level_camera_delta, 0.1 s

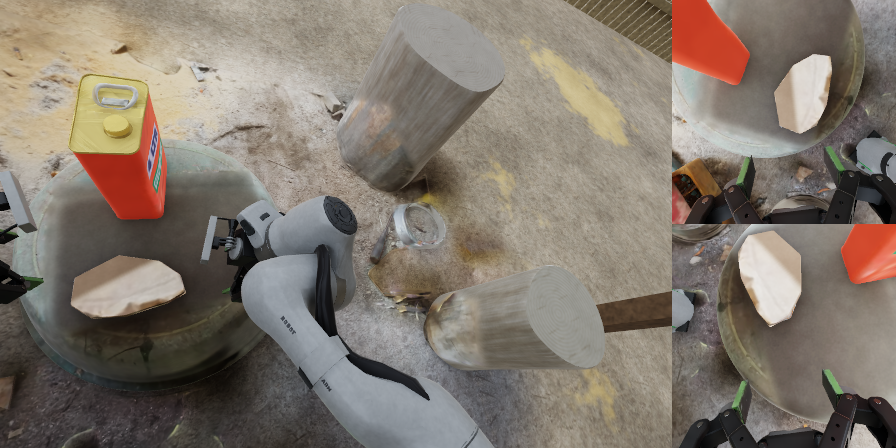R -17 688 199, -45 89 -4, -9 0 100, 88. L -325 604 161, 22 96 19, 64 0 -77, 86. Camera 1028, 29 85 44, 95 -32 0

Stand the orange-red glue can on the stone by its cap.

R520487502500500505500 L506468512500488500494
